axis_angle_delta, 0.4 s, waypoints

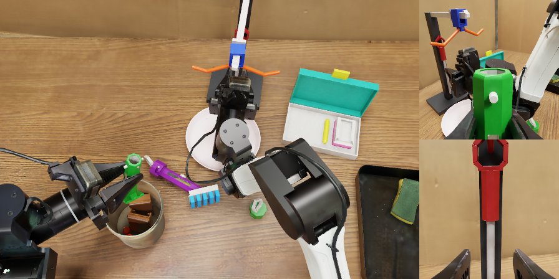R 520 -70 169, 98 -14 17, -14 -99 0, 35. L 239 119 275, 56 -82 -4, -83 -56 -3, 24. Camera -2 -2 867, 46 -1 -89, 1 -100 1

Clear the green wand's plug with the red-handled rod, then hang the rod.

right position: -1.0 0.3 1.3; rotation: 0.00 -0.95 -0.30 1.0; gripper: 3.6
left position: 0.0 0.0 0.0; rotation: 0.84 -0.21 0.50 0.1; gripper: 0.0
